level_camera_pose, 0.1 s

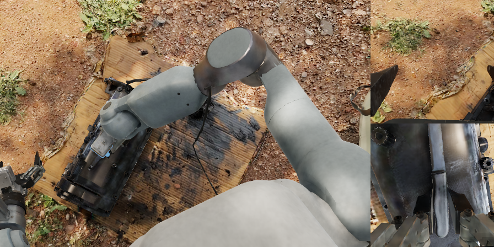R -226 1239 173, -23 97 -2, -77 -18 61, 18. L -462 1107 104, -19 60 78, 96 -4 27, 101. Camera 1341, 0 98 18, 100 0 0
R443810293477597498423482561018 L385777276481560578596496527101

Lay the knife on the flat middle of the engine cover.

R443810293477597498423482561000
